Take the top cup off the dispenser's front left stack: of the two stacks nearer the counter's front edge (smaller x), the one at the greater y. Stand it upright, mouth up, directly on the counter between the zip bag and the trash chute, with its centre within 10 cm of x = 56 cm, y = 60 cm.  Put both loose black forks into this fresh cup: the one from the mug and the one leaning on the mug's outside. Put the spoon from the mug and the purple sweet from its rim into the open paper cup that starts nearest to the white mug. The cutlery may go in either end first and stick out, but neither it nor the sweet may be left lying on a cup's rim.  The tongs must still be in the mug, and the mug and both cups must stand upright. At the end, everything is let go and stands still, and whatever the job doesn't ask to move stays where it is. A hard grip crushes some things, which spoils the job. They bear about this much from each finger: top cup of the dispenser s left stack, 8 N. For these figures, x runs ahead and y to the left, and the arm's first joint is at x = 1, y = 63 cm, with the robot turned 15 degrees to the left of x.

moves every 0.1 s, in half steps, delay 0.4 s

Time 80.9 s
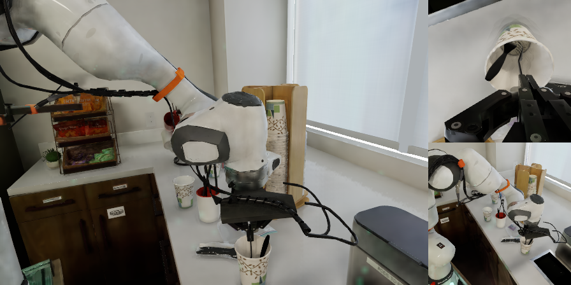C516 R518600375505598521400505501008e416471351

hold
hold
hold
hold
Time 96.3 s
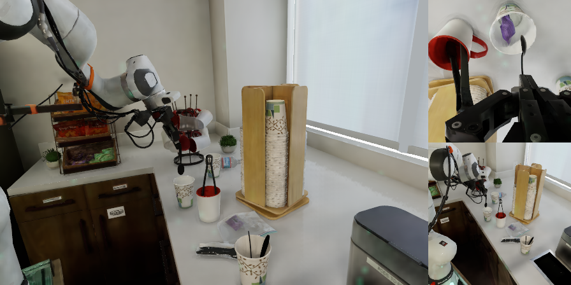C516 R463571476529595512456502590002e402470364

R502544499
R502574499
R504598502
R508614504
R510620507
R510604507
R510584510
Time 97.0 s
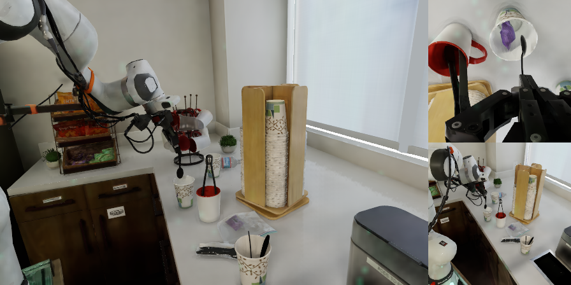C516 R462577475528595513455501589002e403471365

R510556510
R510534510
R509518508
R509510508
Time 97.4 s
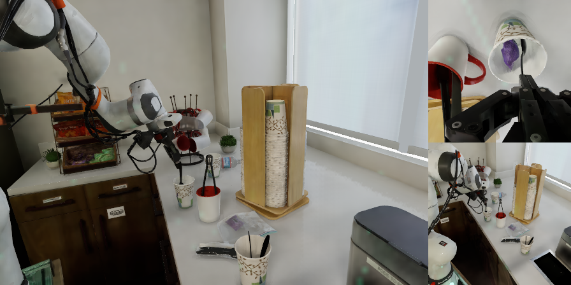C516 R462591475528595513455501589002e407473370

R509508508
R509508508
R509508508
R506508508
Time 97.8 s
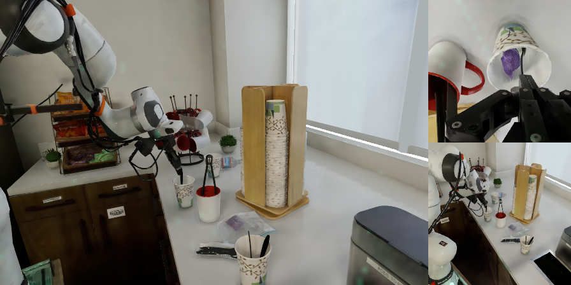C516 R462598475527595513455501589002e409475373

R505506509
R502502509
R503500508
R502498506
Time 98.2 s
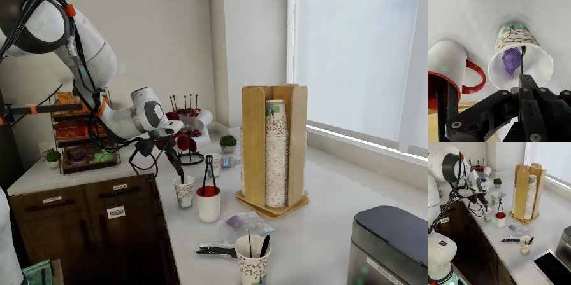C516 R463598475529595513455502590002e409475373

hold
hold
hold
R499500496
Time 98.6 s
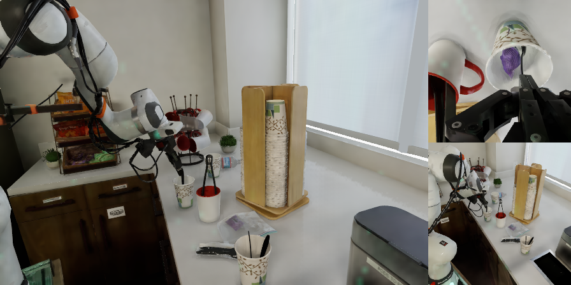C516 R463599476529595513456502590002e410476374

R499500496
R499500496
R499500496
R499500496
R499500496
R499500496
R499500496
R499500496
R499500496
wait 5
R499498498500500500529
R499498498500500500529
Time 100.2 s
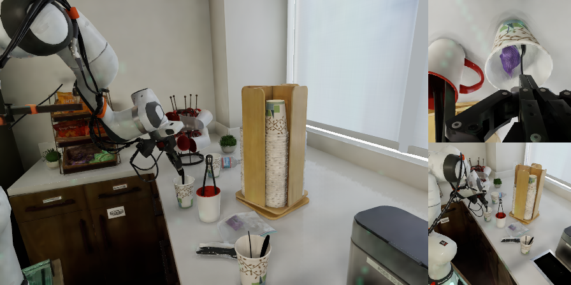C516 R463599476529595512456502590002e410476374

R499498498500500500527
R499498498500500500518
R499498498500500500509
hold
hold
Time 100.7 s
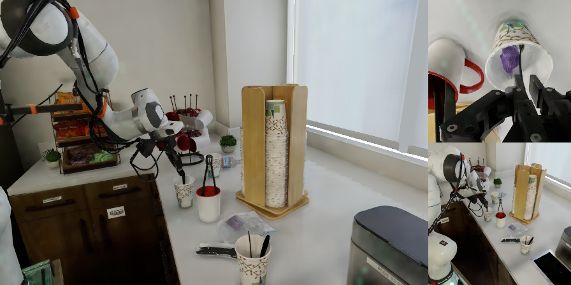C516 R463599476529595512456502590018e410476374

hold
hold
hold
hold
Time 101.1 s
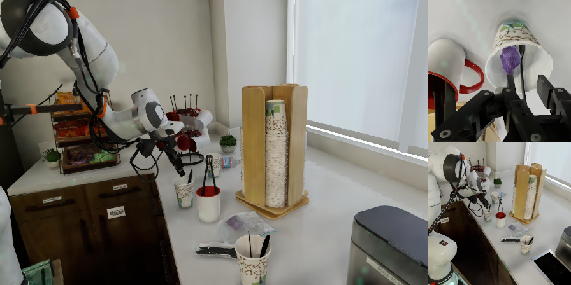C516 R463599476529595512456502590032e410476374

hold
R496482498
R493464498
R489444496
R486432495
R485416494
R485406494
R474408490
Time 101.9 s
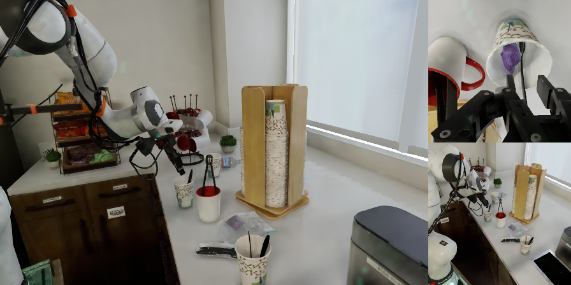C516 R463596476530595512456502590032e409475373

R465414487
R456420486
R452428484
R465452487
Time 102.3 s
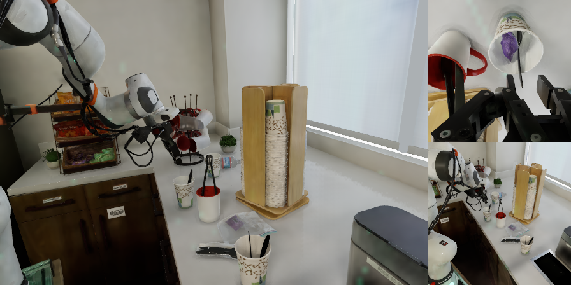C516 R461586475531594512457503590032e405472368

R475476491
R488496497
R493506500
R495508504
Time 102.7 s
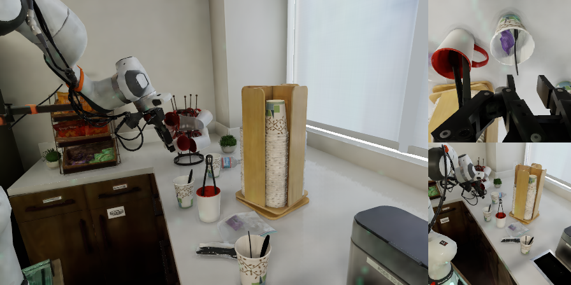C516 R456571473531594512457503590032e399469360

R496506505
R498504507
R500502507
R502502506
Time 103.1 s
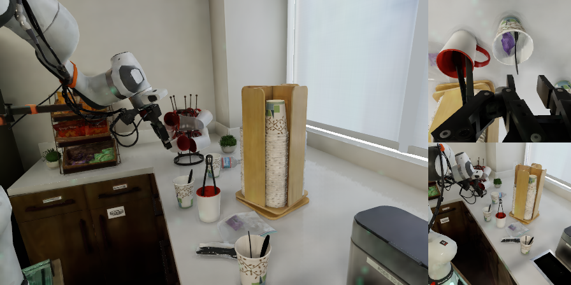C516 R454569472531594512457503590032e396468358

R505502506
R505502506
R505502506
R505500506
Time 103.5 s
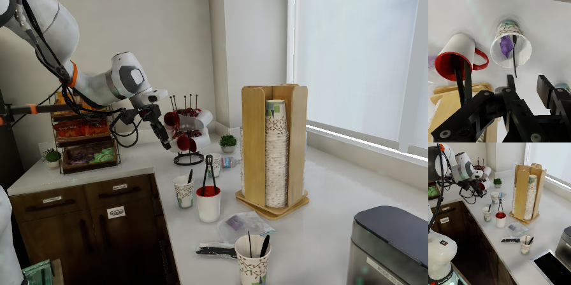C516 R453569472530595512456502590032e396468358

R505500506
R505500506
R505498506
R502498506
R501500504
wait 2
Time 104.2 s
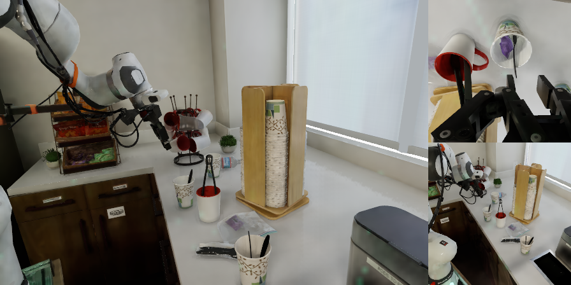C516 R453569472529595512456502590032e397468358

hold
hold
hold
hold
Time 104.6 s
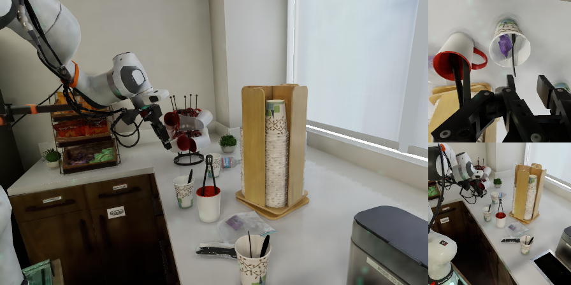C516 R454569473529595512456502590032e397468358

hold
hold
hold
hold
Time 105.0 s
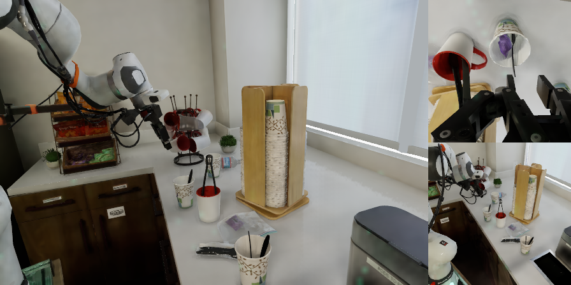C516 R454569473529595512456502590032e397468358

hold
hold
hold
hold
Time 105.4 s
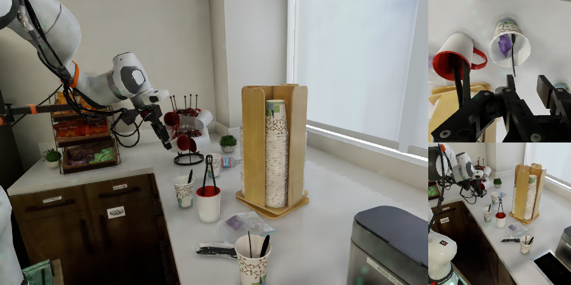C516 R454569473529595512456502590032e397468358

hold
hold
hold
hold
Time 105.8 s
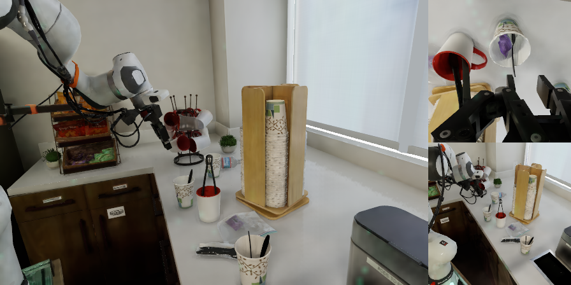C516 R454569473529595512456502590032e397468358

done
